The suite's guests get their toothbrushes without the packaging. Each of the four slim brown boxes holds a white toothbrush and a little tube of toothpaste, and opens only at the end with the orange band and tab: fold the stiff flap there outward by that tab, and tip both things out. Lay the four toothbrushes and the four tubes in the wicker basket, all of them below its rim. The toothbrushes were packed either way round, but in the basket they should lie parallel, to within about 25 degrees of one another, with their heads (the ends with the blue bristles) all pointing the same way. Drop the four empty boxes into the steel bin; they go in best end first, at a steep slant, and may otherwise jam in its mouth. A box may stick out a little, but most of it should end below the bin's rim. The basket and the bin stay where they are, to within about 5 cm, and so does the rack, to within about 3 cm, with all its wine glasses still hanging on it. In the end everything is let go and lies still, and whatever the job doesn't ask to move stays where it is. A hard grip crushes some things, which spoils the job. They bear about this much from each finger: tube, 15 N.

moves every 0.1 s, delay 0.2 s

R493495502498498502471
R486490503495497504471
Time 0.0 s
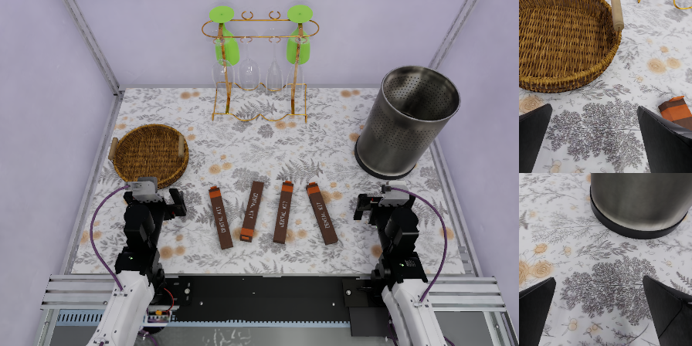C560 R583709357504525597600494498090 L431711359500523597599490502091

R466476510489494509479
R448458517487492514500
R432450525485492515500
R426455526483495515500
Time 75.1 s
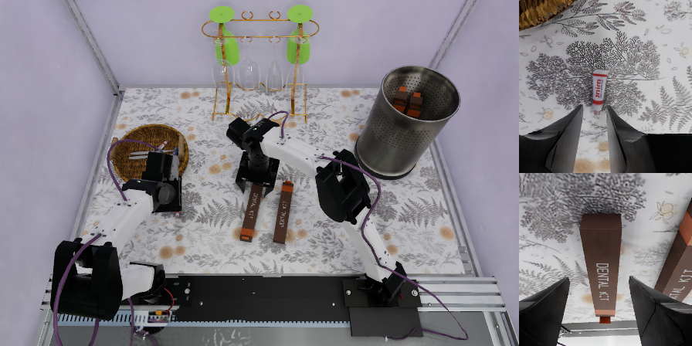C560 R496726365498600501598502480061 L435725352499592539600500502024

R499503501 L504505507496503500500
L503504505497503499500
L503502504498503499500
L503499505
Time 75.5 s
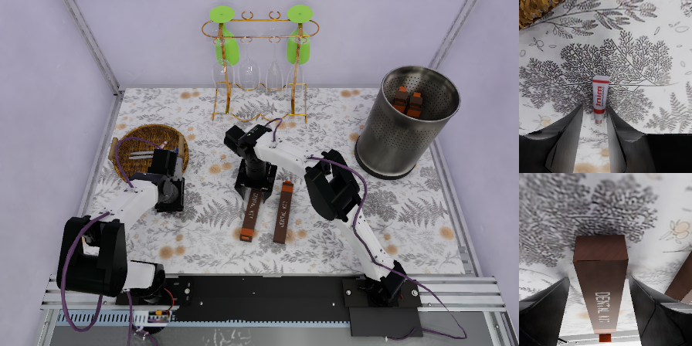C560 R495730365500600499598500480061 L435728352499594533600501501024

L503499505
R501501499500499500495 L503499505499501499495
R501501499500499500495 L503499505499501499495
R501501499500499500492 L503499504499501499492
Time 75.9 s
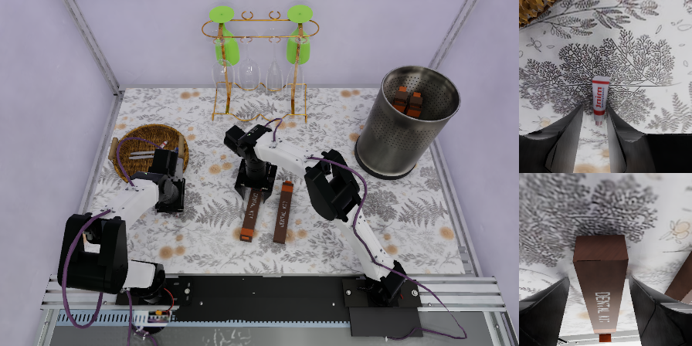C560 R495730365500600499598500480061 L435728353499594533600501500024

R501501499500499499492 L502500501499501499492
R501501499500499499492 L501500499499501499492
R502501499500499499492 L501500498499500500493
R501501499500499500492
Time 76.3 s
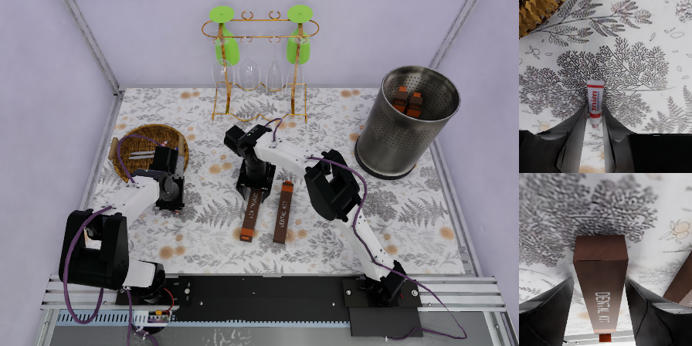C560 R495730365500600499598500480050 L436728354500594533600500499013

R501501499500499500492
R501501499500500499492
R501500499500500499492
R501500499500500499492
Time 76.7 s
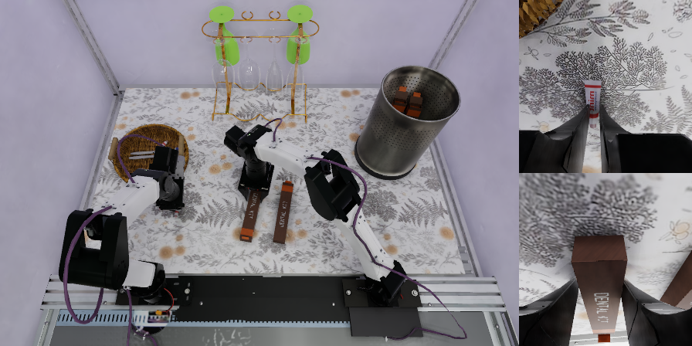C560 R496731364500600499598500481039 L436728354500594533600500498010

R501500500500500500492
R500500500500500500492
R500500500500500500495
R501500500500500500495
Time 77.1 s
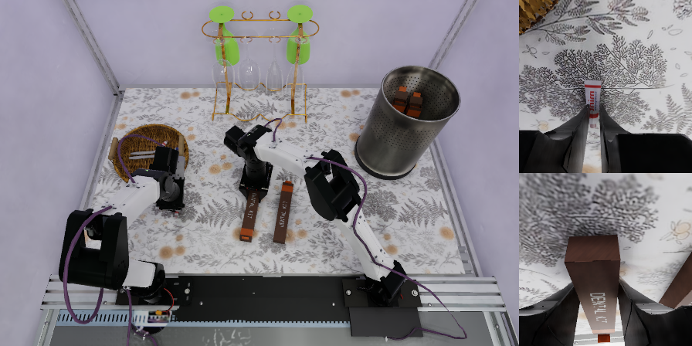C560 R496731364500600499598500481035 L436728354500595532600500498010

R500500500500500500506
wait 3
R502493501500501500490 L498492504
R504485501 L496484507
R516467504500509500490 L487468522501498500500
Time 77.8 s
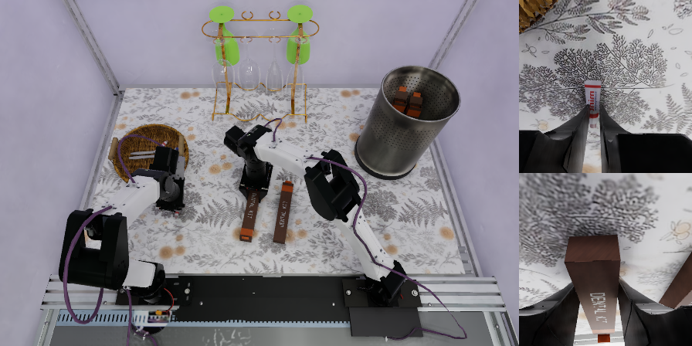C560 R496731364500600499598500481035 L436728354500595532600500498010

R527448508500518500490 L478457534502496500500
R547439513500538500490 L463461551502490500500
R561434520502556501490 L455471560502487500500
R569442521503568501490 L452484564500485500500
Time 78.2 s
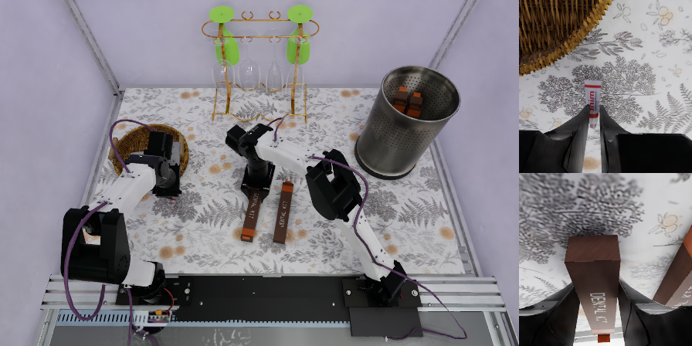C560 R500726365502600497596497472035 L432715366498593537600500505010

R567454521503573501490 L452490566501484500500
R549469516502561500490 L452491569502483499500
R534479513502549500490 L451491570503482499500
R516485509502530500490 L455503561501483499500
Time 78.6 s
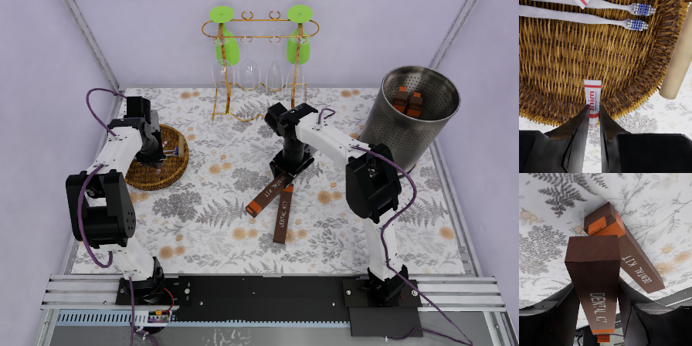C560 R522712371501600498561498421035 L418710389492592538598499521010

R509488504502518500490 L461517549498485499500
R505486504503511501490 L470533530493488499500
R504486503503507501490 L475541521491491499500
R504485503503506501490 L480538511491493500500
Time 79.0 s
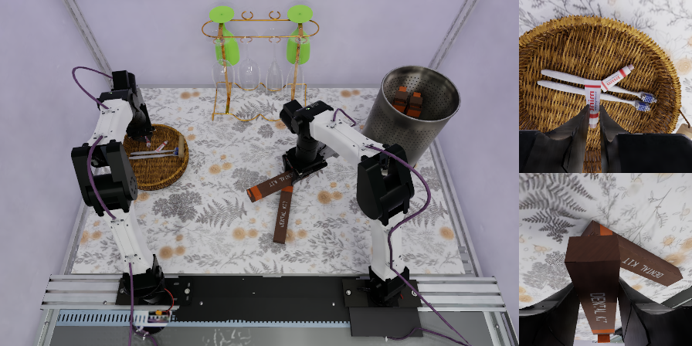C560 R524712372501600497543497410035 L407713410489592538594497535010

R504485503503505501490 L483531506493495500500
R504486502503504501490 L486517500496496501500
R504490502502503501490 L488504499498497502500
R504496501 L488498498500497502511
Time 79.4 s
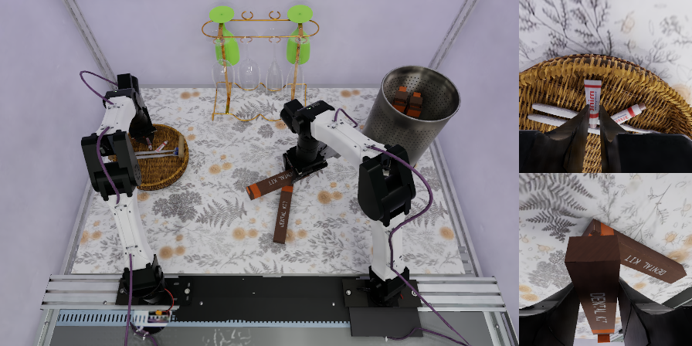C560 R524710373500600499539499408035 L405725414489595530592498538010

R502501500 L488497499500497502511
R501503499 L489499498500498502509
R500503499 L489499498
R499503499 L490500498
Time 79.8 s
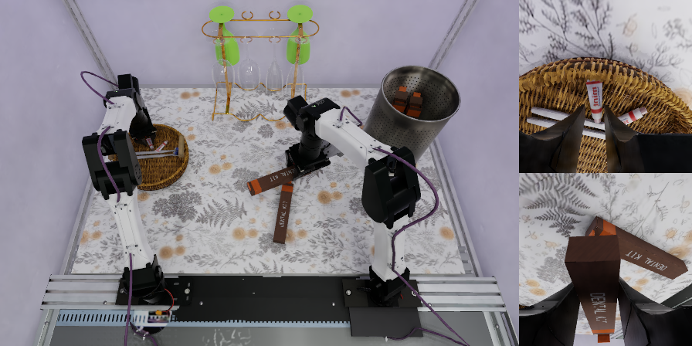C560 R525708373499600500537500407035 L405725414489595530592499539020

R499503500 L493500498
R499503500 L498491498
R499503500 L501482497
R499503500 L515462487500501498500
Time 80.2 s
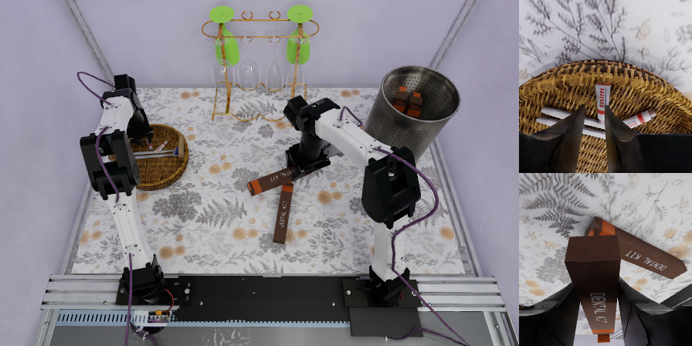C560 R525708373499600500537500407035 L402725413487595529591500541020

R499503500 L527443479501502496500
R500503500 L550436465501503493540
R500503500 L570431456503504490540
R500503500 L588439449503505487540
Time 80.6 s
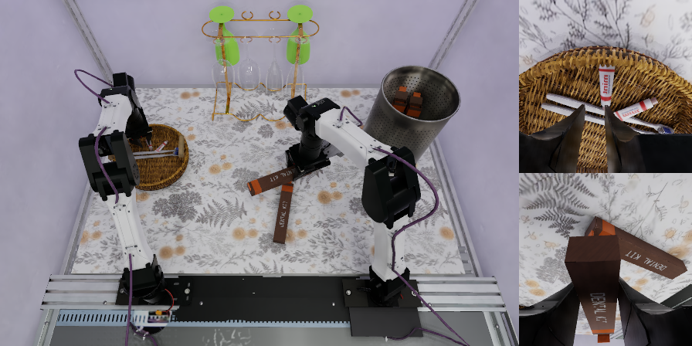C560 R525708373499600500537500407035 L403720410487596526591501542026

R500503500 L595452444500505485521
R500503500 L594467443498504483517
R500503500 L591477442495503483507
R500503500 L591485440494503483500
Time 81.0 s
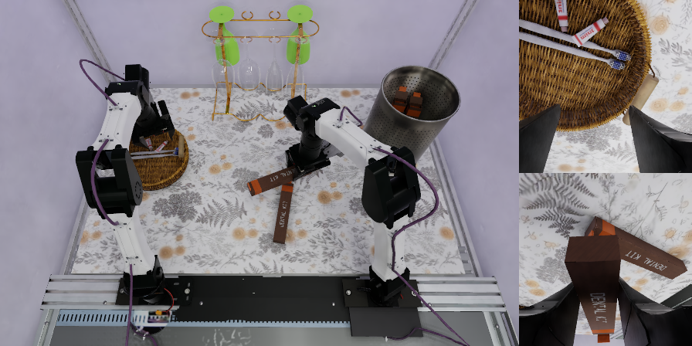C560 R525708373499600500537500407035 L428700395497595530593491536079

R500503500 L592487439494503484500
R500502500 L592493438493502484500
L590496438492501484500
L585500441492500484500
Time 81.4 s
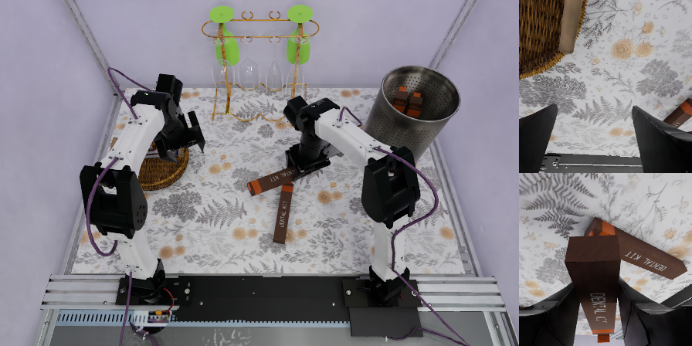C560 R525708373500600500537500407035 L454697379510596525593482532080

L581503444491500485500
L564502457494499487500
L549499470496498489500
L529496483498498491500
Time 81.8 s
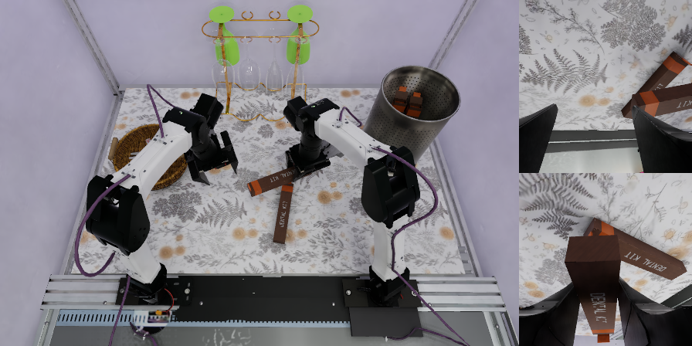C560 R525708373500600499537499407035 L478698362519597516592477530080

L516494491499498493500
L510494492500499494500
L508495492500500495500
L507495492500501495500
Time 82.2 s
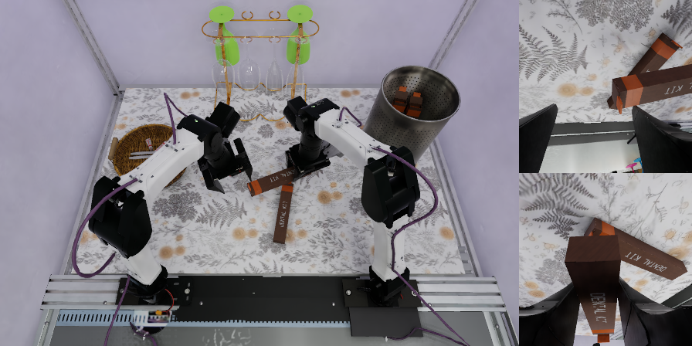C560 R525708373500600500537500407035 L483699360522596515591474533080

L507495492500502496500
L505495493500502496500
L504497495
L503500496
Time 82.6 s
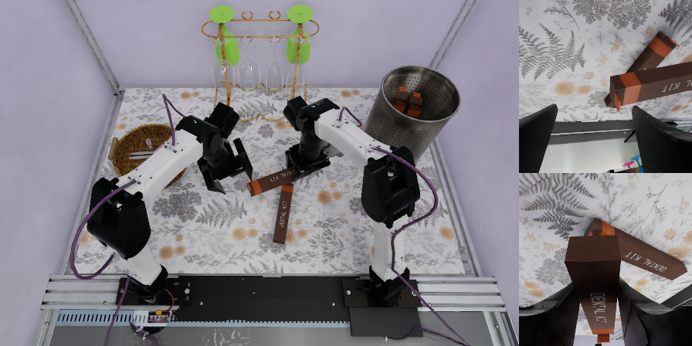C560 R525708373500600500537500407035 L484698359525596516590471534080

L502501498
L501501500
hold
hold
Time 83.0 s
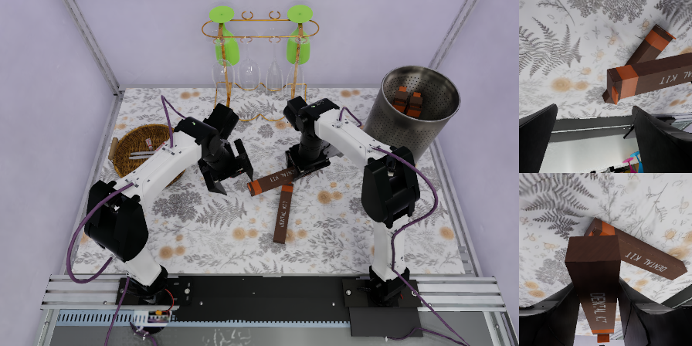C560 R525708373500600500537500407035 L485697358527595515589470533080

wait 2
L502507500498499502500
L504512499496499504500
L505519499494499505500
L503526500492500506500
L501521502493499505500
L499513503496499503500
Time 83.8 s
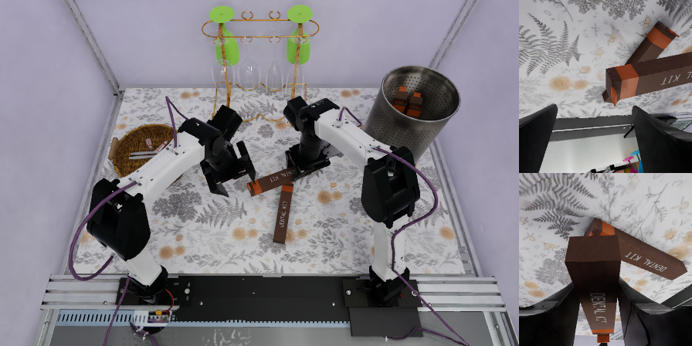C560 R525708373500600500538500407035 L486699357526596512590472533080

L495505500498498502500
L490502498499497502500
L483502495499496502500
L477502490498495503500
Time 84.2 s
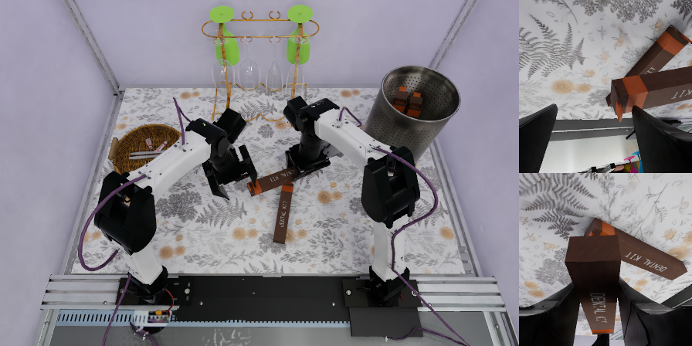C560 R525708373500600500538500407035 L486703357523597508591475534080

L472502489498494503500
L471502489498493503500
L474509490495494504500
L477514491493494505500
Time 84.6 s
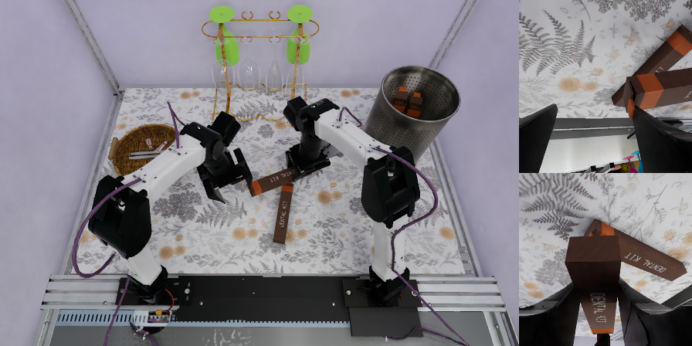C560 R525709373500600500538500407035 L481704354522597508589476538080

L483522493491496506500
L487529494489497508500
L493532497488499508500
L497535499487499509500
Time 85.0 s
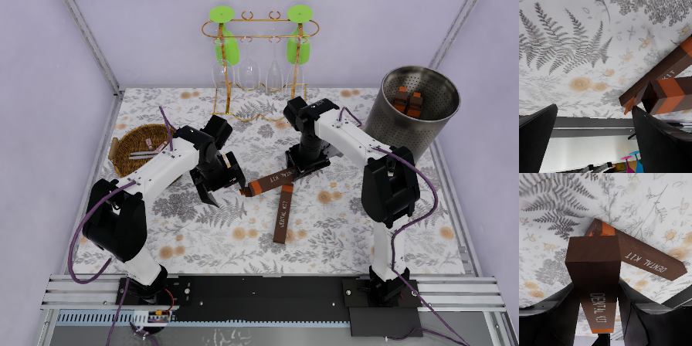C560 R525709373500600500538500407035 L478707353521598505589479541080

L497526500490500507500
L497514501494500505500
L493496501500498502500
L490486499504497500500
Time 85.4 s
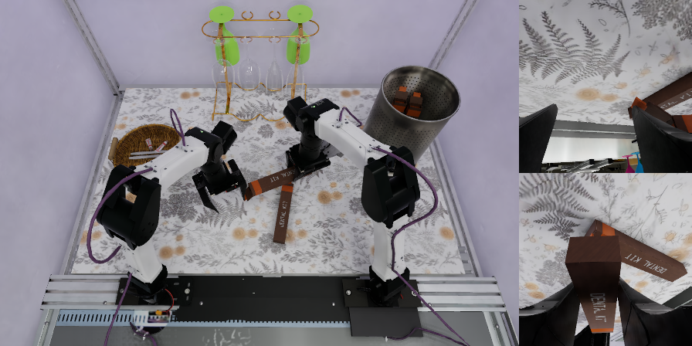C560 R526709373500600500538500407035 L478715352515599494589489543080

R495499507502497500490 L484465496512497496500
R492499514504494500490 L479446493519496493500
R482499536512485500490 L470446499525514495488
R473497556519477501490 L464458506527533499488
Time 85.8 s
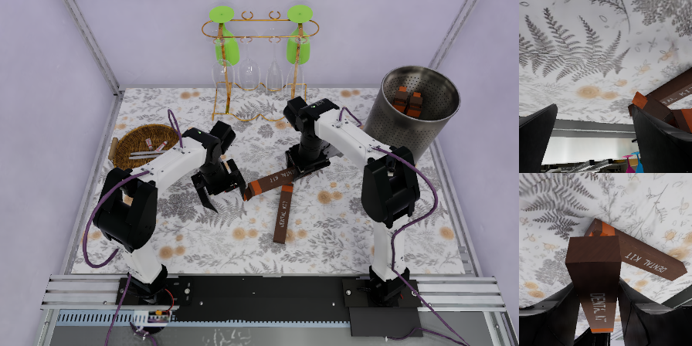C560 R525709373500600500538500408035 L477711351518598499589484543080

R466497569527471498490 L460487510524552510491
R462498574533467494490 L458507514521563518500
R470492551534474483490 L459513516521568522500
R478484530535483475490 L459513519521570523500
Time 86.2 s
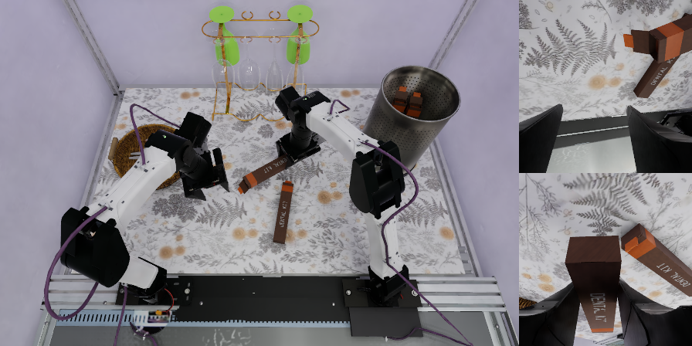C560 R517710389497599515557514419035 L467697353526594521596472505068

R487468514533492471490 L465512518518558520500
R492455510533497471490 L471510515514547517500
R500450513530500476490 L480507511509530511500
R507455513526503479490 L486505508506518508500
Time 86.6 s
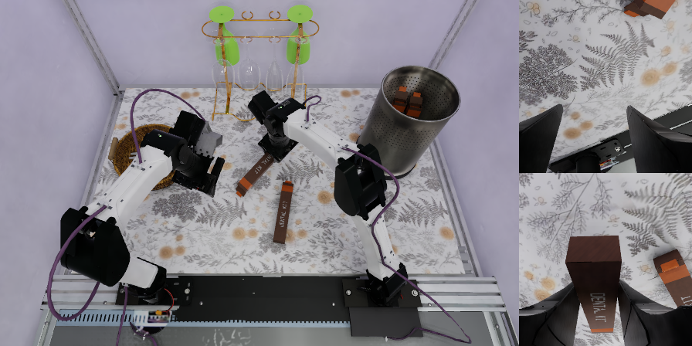C560 R508708392512591540575518437034 L458700356524594523585491448068

R512469512518504485490 L490503506504509505500
R512477511513505490490 L492503505502505504500
R510484511509504494490 L492503504502503503500
R506488509508504496490 L493502503501501503500
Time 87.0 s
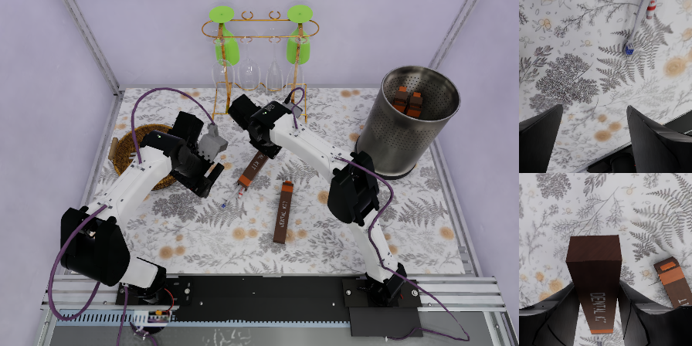C560 R508700393524580554579516440034 L456701358523594524577497436068

R504489509507503498490 L494502503
R503490508507503498490 L496501501
R509492514505502500490 L504502503500501501500
R514495519503502501490 L512503505
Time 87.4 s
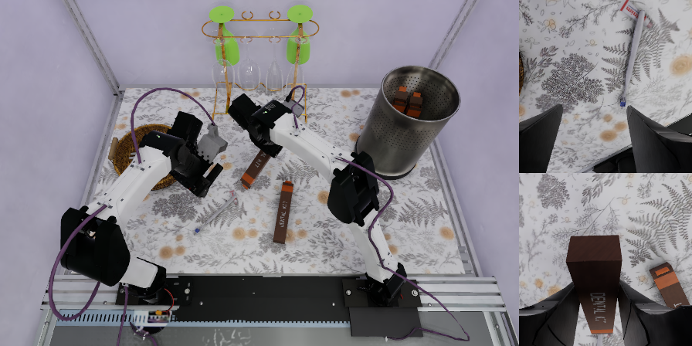C560 R510698394527578556578516440034 L454701358522594525576499435068

R527499529500501504490 L532505511500505500500
R539501539498500505490 L550506517499507499500
R546503544496499507490 L565505522500509498500
R546505543494497508490 L569502526501507497500
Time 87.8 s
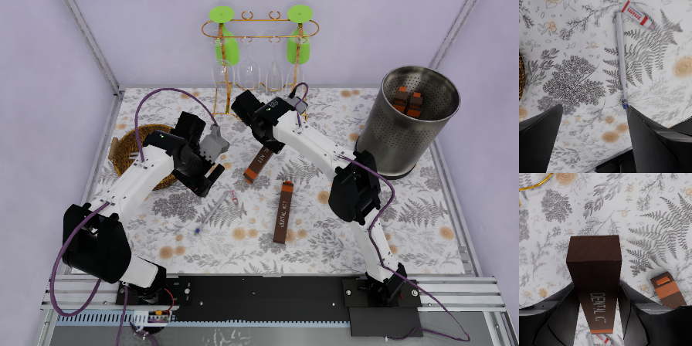C560 R514698399529577557576517438034 L457703359521595523574500433068

R540503541494494509490 L555499522502504497500
R536502541493493510490 L542498516502502498500
R525500537495492510490 L524497509
R519501529495492509490 L515496505
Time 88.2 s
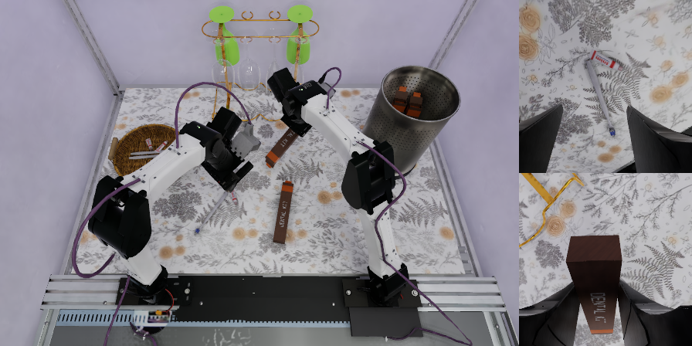C560 R534698414528581551572518433034 L476705366524595520565499424068

R507503511494492506490 L509496503500497498500
R496502501495492504490 L509496502500497498500
R490502496496492504490 L509496502
R490503496497493503490 L509496502
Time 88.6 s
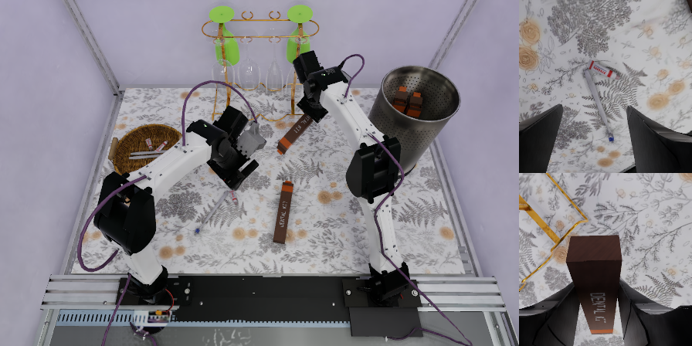C560 R542698423524583550571521433034 L477705367524595521565500424068

R491502497498494503490 L508497502
R492502498498495503490 L506499500
R493501498499496503490 L503501499
R494501499499497502490
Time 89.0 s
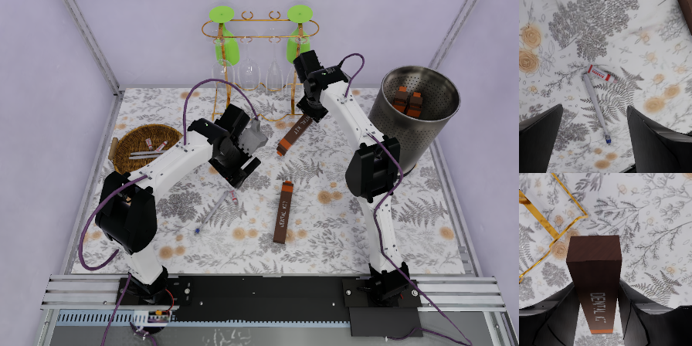C560 R541698422521585549573520435034 L479704368525594522567499426068

R496500500
hold
hold
hold
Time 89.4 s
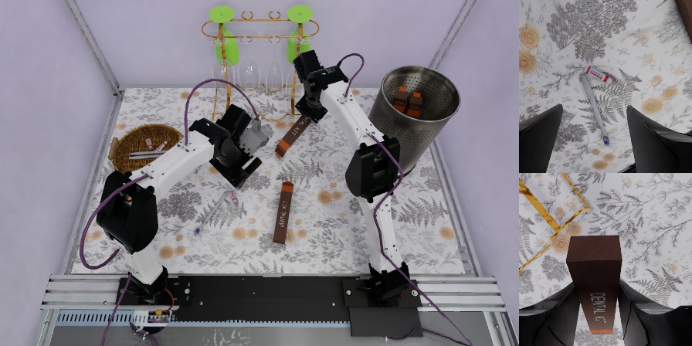C560 R539699421518586548575520437034 L480704368525594522567499426068

hold
hold
R499491501503497500490 L495503496500499500460
R498483501506493500490 L491506492500497500460
R493458500514482499490 L477517478501491500468
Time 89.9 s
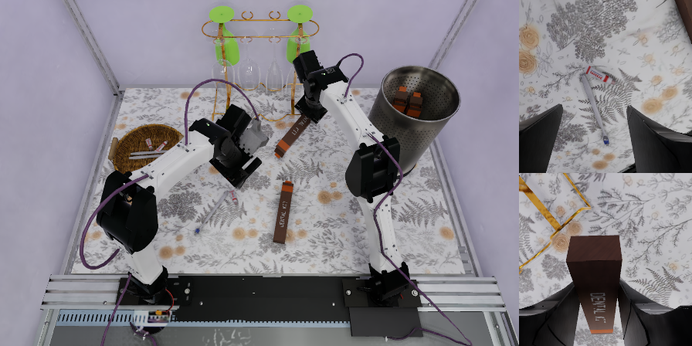C560 R539699421517586548575520437034 L480704368525594522567499426058

R489432498522472498490 L463526466502484499495
R485397499533464497490 L455527459504480498500
R482371503542459496490 L457524465507478496500
R491366502546463491490 L469522482506481497500
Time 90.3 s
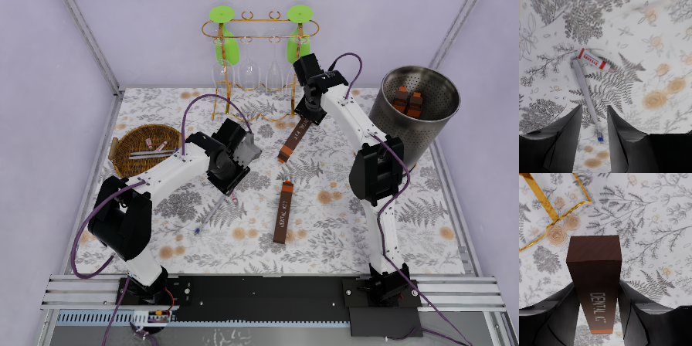C560 R537693419510582556587521455034 L471714356520596519573498432025

R500376500546467486490 L478524492503485499500
R519392497541477483490 L489525501499490502500
R532401494536484483490 L492527502495493504500
R551408492530494486490 L493528501493495505500
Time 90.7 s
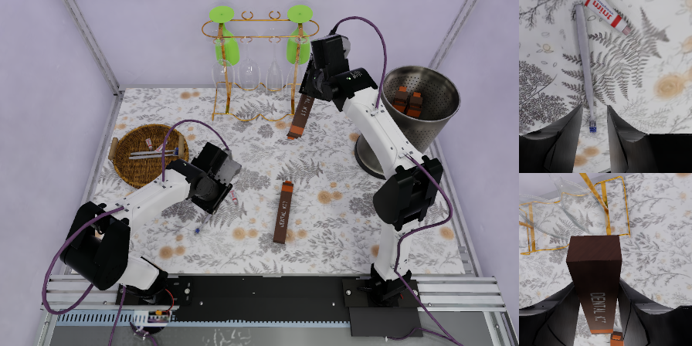C560 R536658418491553584597523496034 L464719350518595525582499443025

R567413488526501488490 L493527499492496505500
R578421484521507491490 L494520501494496504500
R580426481518510492490 L495514502496497503500
R578428479516511493490 L496508503498497502500
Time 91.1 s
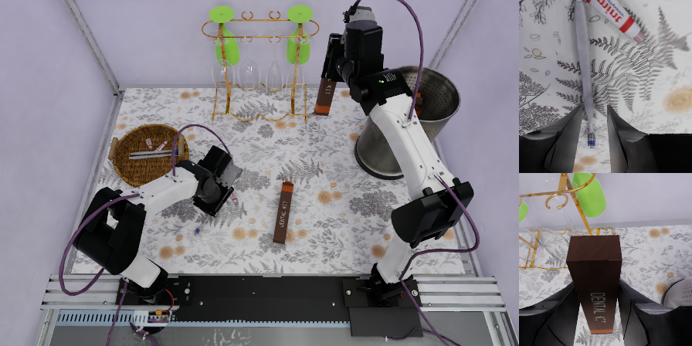C560 R552635416494534594599510502034 L463727349513598517583499445025

R577427477515511494490 L497502505
R577429473515511494490 L496502503
R578432470514511494490 L496502503
R569455470510509494490 L496502503501498501475
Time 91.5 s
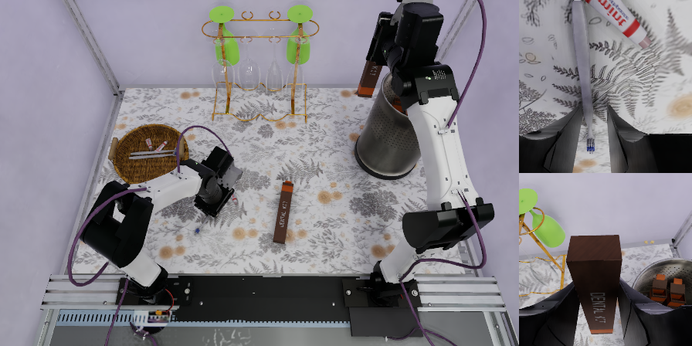C560 R577618414510522597599504489034 L463729349511598515584499445025

R563475472507509494490 L496502503501498501475
R544506478502506495490 L496502503500498501484
R521527485499502497490 L495502501500498501491
R505528493499499499490 L496502501500499501491
